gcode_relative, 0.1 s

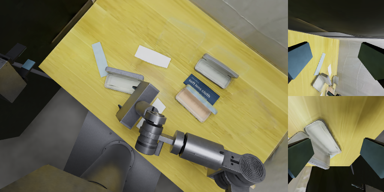R 330 28 87, 10 37 -92, -96 27 0, 81. L 329 405 173, 93 -2 -36, 36 -5 93, 82. Camera 304 -44 812, 8 3 -100, 37 -93 0

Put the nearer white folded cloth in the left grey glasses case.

T1 G91 G1 X-2.2 Y-8.2 Z-6.7 A-1.5 B3.3 C-6.3 S81.6
